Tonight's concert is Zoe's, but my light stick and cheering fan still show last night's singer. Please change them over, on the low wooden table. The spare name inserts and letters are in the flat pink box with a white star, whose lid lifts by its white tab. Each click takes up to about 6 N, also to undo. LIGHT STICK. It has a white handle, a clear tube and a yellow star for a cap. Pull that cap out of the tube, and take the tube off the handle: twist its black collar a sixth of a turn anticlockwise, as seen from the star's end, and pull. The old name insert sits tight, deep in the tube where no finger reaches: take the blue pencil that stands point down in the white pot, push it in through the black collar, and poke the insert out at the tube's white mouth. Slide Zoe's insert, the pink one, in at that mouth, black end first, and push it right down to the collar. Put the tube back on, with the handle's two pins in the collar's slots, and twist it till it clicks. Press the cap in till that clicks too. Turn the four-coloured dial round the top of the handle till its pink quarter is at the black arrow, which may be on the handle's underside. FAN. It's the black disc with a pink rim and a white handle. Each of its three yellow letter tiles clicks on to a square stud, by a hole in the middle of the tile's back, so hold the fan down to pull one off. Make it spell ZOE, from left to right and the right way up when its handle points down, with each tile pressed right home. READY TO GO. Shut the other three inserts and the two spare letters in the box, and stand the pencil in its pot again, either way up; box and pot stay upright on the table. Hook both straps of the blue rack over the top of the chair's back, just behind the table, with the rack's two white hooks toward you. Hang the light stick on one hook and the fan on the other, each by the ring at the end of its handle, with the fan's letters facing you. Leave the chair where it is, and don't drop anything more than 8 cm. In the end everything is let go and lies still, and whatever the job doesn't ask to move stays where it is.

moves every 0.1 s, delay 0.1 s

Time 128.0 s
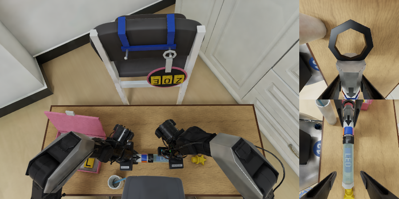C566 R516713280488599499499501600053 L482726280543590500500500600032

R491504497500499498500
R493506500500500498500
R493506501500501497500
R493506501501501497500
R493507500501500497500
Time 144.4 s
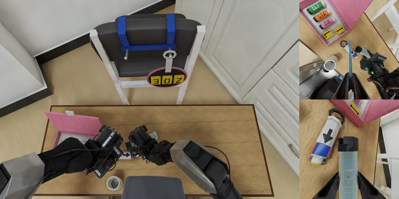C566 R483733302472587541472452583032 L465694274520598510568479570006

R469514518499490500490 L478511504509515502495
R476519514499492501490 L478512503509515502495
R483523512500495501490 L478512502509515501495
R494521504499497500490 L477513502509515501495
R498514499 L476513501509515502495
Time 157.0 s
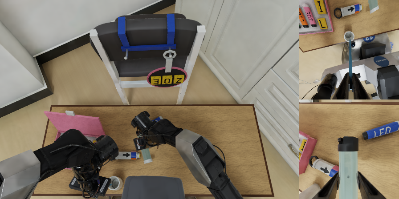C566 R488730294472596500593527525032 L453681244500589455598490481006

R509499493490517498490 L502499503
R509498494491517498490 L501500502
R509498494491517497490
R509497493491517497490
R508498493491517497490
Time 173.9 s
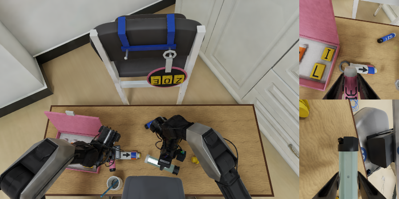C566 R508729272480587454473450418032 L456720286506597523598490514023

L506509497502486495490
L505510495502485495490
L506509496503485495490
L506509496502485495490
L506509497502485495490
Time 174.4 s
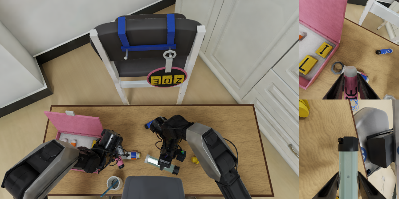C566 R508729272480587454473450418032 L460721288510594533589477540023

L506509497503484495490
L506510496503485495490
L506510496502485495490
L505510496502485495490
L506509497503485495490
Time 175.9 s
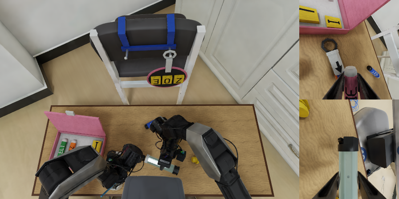C566 R508729272480587454473450418032 L473726288503585553533449579023

L510502497
L510503497
L510503496
L510502496
L509502497499500500490
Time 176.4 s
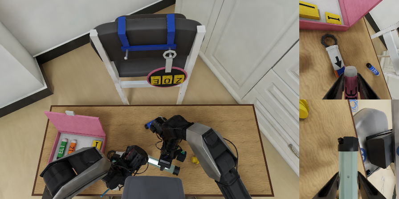C566 R509728271481586454473450418032 L476726287502584554533449579023

L511501497
L510501497
L508501497
L506501498
L505501498
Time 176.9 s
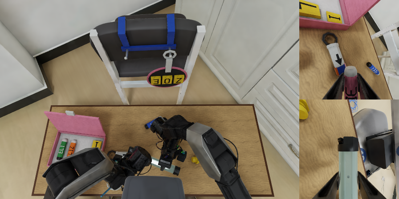C566 R509729271481586454472450418032 L477726286501585553532449580023

L505501499
L504501499
L503501499
hold
hold
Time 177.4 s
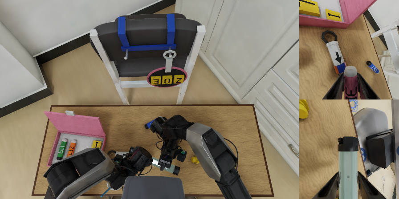C566 R509729271480587454472450418032 L479727286502585553533449580023

hold
L509502496
L518504492500501501490
L521503491
L519502492
L509501496500500501490
L502501499
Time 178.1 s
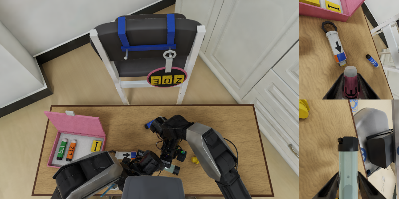C566 R509729271480587454472450418032 L487727283503585553533449580023

L497500500500499501516
L497500500500499501516
L497500501500499501512
R502499497 L496500503
R502499497 L496500503
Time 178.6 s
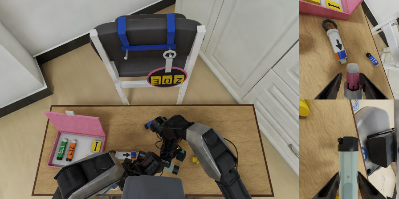C566 R508729272480587455472451417032 L487727282503585553533450580038

R502499498 L497500502
R501499499 L497500502
L488488505502499499500
L480477507502498497500
L477472506502498496500
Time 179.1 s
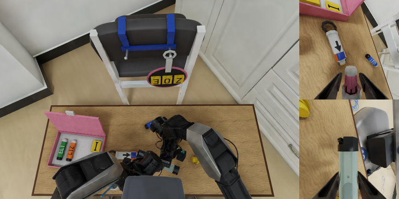C566 R508728272480587455472451418032 L486725283503584553532449580038

L479471501499502492500
L481472496495506489500
L483473495493506487500
L486476495492507487500
R499497504502497506490 L488479494491508488500
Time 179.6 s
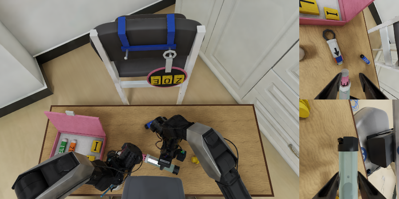C566 R508728272480587455472451418032 L479713283522586545529450581038

R498494508503495513490 L488480494491507487500
R496492510503495516490 L490480495492506487500
R497493510503494516490 L489480495493506487500
R496494508503493517490 L490481494492507487500
R497495507503494517490 L490481495492507487500
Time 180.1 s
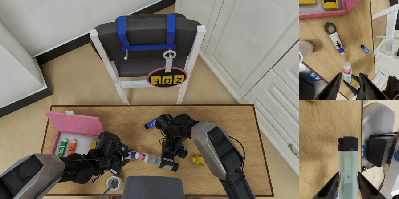C566 R507726274466583455494450413032 L477704280548584526531457585038

R497497507502494516490 L492482494491508487500
R497498507502494515490 L494482497492507488500
R498500505501497509490 L495488499495504493500
R499501504500497508490 L501495499496503494500
R497499503501496511490 L507499497496504493500
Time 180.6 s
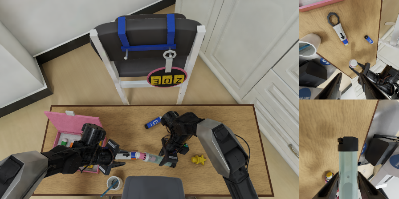C566 R505724276452575454515455412032 L475697277565576506534464587038

R498500504501497510490 L507502497496504494500
R499502503500498506490 L504503497497503497500
R498500503500497507490 L502501498
R496498503501495511490 L501499499499501499500
R496498504501495512490 L501498499
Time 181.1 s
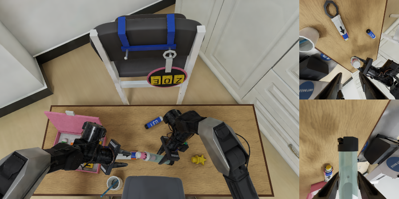C566 R504722277444567452528461412032 L477697275570571500536465587038

R498499503501497507490
R499500501500499503490
hold
hold
hold
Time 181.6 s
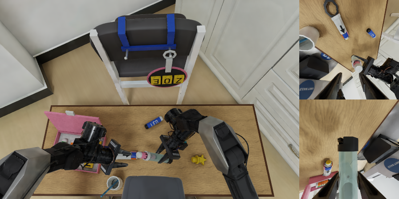C566 R503721278440563450535465413032 L477697275570571499536465587038

hold
hold
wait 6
L507509497499501499500
L513518495498502498500
L516523493497502499500
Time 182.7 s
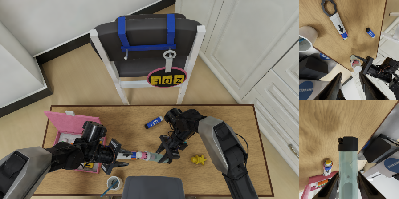C566 R503721278440563450535465413032 L479697276572570500536464586038

L515525490496501500500
L517524491497501501500
L517524492497501502500
L518523493498501501500
L518521495
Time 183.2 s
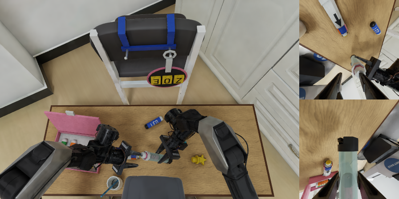C566 R503721278440563450535464413032 L487706276573569498536465586038

L512514495
R496497499 L512513493
R496497500 L512513496
R498498501 L510511496
R499498501 L510509498500500500500
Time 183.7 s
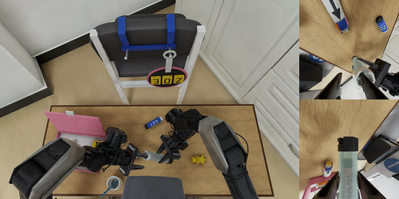C566 R504722278440563450534464413032 L492712275572569497536466587038

L509508498
L509509498
L506507497
L506506497
R499498500 L507507498500500500500
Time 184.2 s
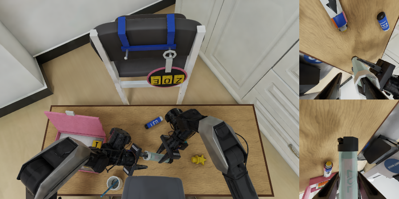C566 R504722278441563450534464413032 L495714275573569498536465587038

R498498499 L509508498
R497498499 L509508498
R495497498 L507506497
R494495498 L506505497
R493494498500500503490 L505504497
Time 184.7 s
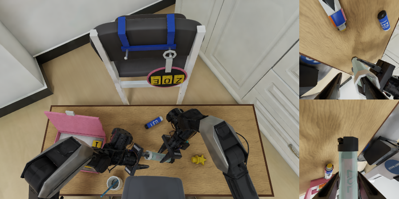C566 R505723279441564451533463413032 L496715276573569499535464587038

R493494498500500503490 L505504497
R493494498500499503490 L505504497
R493493498500499503490 L505503497
R493493498500500503490 L505503497
R493493498500500503490 L505503497
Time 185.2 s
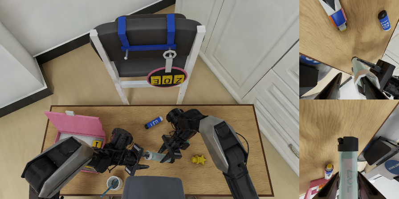C566 R505723279442564451533463413032 L496715276573569499535465587038

R493493498500499503490 L505503497
R493493498500499503490 L505503497
R493493498500500503490 L505503497
R493493498500500503490 L498494498501500500500
R493493498500499503490 L491486500
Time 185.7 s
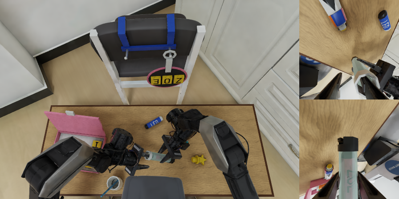C566 R505723279441564451533463413032 L496715276573569499535465587038

R493494498500499503490 L486481501501499499500
R497498498 L485481502
R502503499 L480482501502500500508
R504505500 L477481502502502501508
R504505501 L484493506505507504505
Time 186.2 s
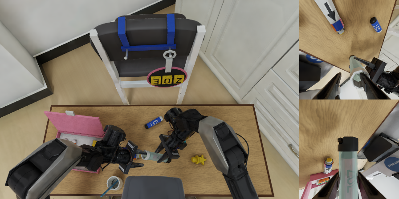C566 R502720278439562451535466413032 L490708277573568499536463585043

R503504500 L493505510508512506500
R502499499506496501490 L502511515510513505500
R500494498512491503490 L503514514510513505500
R499490499515488504490 L505513514511514505500
R498489499516487505490 L506511514511514505500
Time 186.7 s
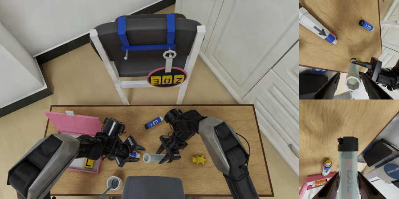C566 R504721278443566452543474413032 L488710282567574496556452567046

R498491500516488504490 L506511514511514505500
R500492499516488504490 L506511514511514505500
R499491500516487504490 L506511514511514505500
R500490500515487504490 L506511514511514505500
R500490500515487504490 L506511514511514505500
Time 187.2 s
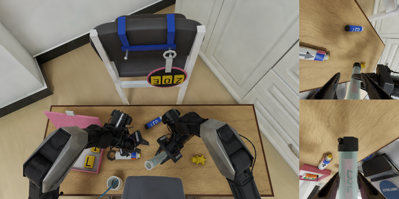C566 R504719277450576460565502424032 L491714291560580497576445535046

R501491500515486503490 L507511514511515505500
R500492501515486503490 L507511513511515505500
R500493501515486503490 L506511513511514505500
R500495500514486503490 L506512513511514505500
R501496500514486502490 L507511514511514504500
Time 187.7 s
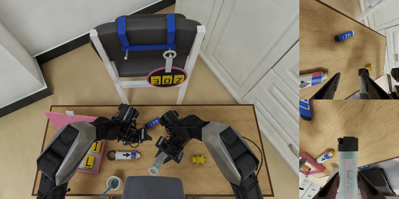C566 R506718277456583467580520443032 L493717298554584500584446505046

R501498501514486502490 L507511514511514504500
R501498501514486502490 L506512513511514505500
R501499501514486502490 L506512513511514505500
R501499501514486502490 L506511513512514505500
R501499502514485501490 L506511514512514505500
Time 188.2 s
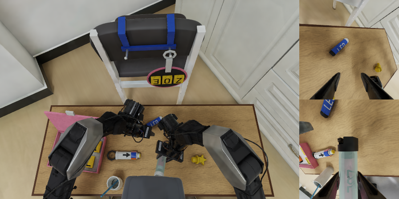C566 R507720277462590478591532475032 L496722307548587506584456468046

R502499502514485500490 L507511514511514505500
R501499502513485500490 L507511514511514505500
R502498501513485500490 L507512513511514504500
R502498502513485500490 L506512513511514504500
R502497502513485500490 L506512514512514505500
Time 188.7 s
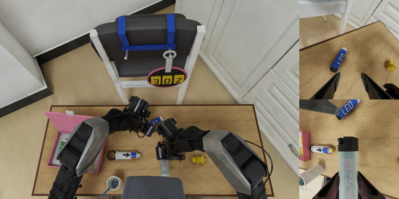C566 R509721278469594488594532506032 L498725314545588513576470442046

R502497503513485499490 L505511516512514505500
R502496503513485499490 L504511517512513504500
R502496503512485498490 L504512517512513505500
R503496503512485498490 L504513517512514505500
R503495503513485498490 L503519514510511504500
